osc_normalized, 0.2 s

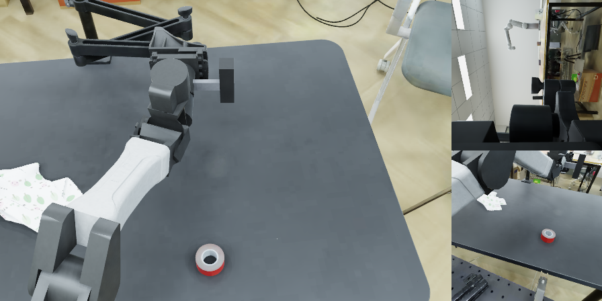R 723 -144 218, 100 -2 5, 5 -2 -100, 22. Camera 55 -266 804, 57 0 -82, -1 -100 0

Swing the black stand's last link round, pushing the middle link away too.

[0.005, -0.002, 0.011, 0.002, -0.004, 0.000, 1.00]
